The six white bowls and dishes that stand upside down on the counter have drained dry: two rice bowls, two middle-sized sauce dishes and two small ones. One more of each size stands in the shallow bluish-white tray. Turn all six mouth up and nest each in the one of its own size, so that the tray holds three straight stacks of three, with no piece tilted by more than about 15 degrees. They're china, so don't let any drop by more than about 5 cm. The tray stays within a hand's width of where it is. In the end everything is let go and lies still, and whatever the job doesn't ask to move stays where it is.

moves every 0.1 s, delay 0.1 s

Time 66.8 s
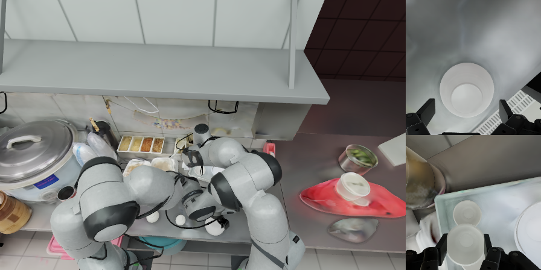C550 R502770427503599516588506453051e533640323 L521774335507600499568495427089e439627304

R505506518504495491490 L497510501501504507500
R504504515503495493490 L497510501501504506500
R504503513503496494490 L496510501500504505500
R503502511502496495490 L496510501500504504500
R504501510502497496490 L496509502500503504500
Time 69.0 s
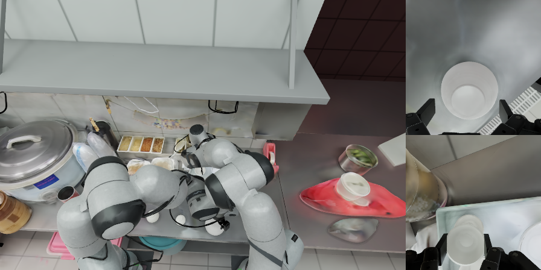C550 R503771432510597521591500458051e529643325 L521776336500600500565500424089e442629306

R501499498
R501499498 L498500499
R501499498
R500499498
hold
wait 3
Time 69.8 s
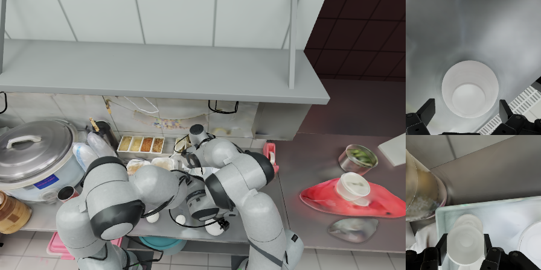C550 R503771432510597521591499458051e530643325 L520776336500600500565500424089e442629306

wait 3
R502501504 L501512500
R503501510 L501524500
R503512511 L501529500
R502523512499500501490 L503531501
R499528512 L505528501
R497531512 L507523501
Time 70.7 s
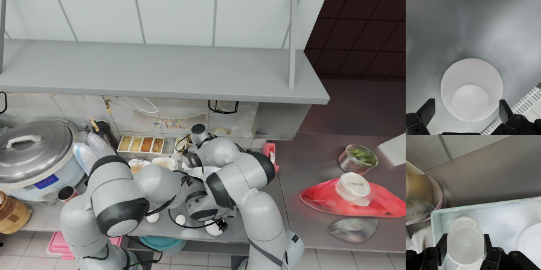C550 R505773432510598519590499457051e530643326 L518781335499600499564500423089e444630308

R494526514 L508517501
R492521515502498502490 L509514501
R491516515502498502490 L509511501
R492514514502498502490 L509509501
R492513513502498502490 L509509502
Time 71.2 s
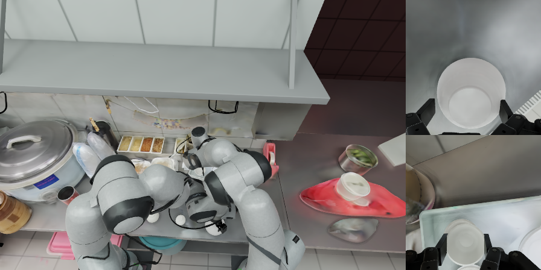C550 R506779432511598518590497457051e529647329 L518785335499600499564500423089e446632309

R492513513502498502490 L509508502
R493512513502498503490 L509508502
R493510513502498503490 L509508502
R494509513502499503490 L508508502
R494509512502499502490 L505506501
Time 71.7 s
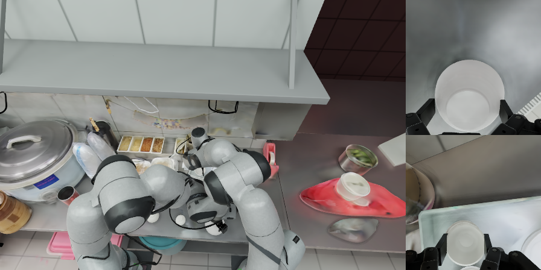C550 R506780432511598518590497457051e529647329 L519785335499600500564500423089e447632310

R493509511502498502490 L503504501
R494508510502498502490
R496507507
R498504504
R500502501500500500515 L499499499500500500460
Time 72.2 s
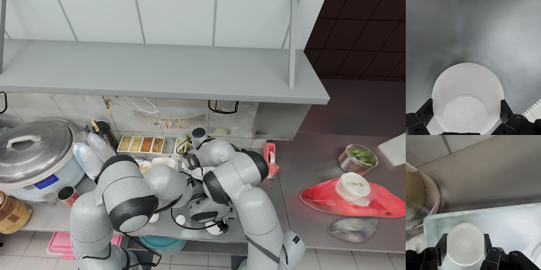C550 R505782435509598520591500458051e528649331 L520787336500600500565500424089e449634311

R500502499500500500515 L499499499500500500460
R501502498500500500515 L499500499500500500460
R500501499500500500509
R500498499
R499496499
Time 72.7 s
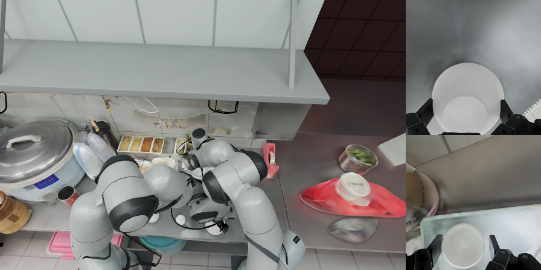C550 R505784435509598520591500458066e528650331 L521787336500600500565500424088e449634311

R499495499
R499495499
R499495499
R499496499
R499496499
R499491497 L499497499
R500487495 L499494499
R500480493 L499490499
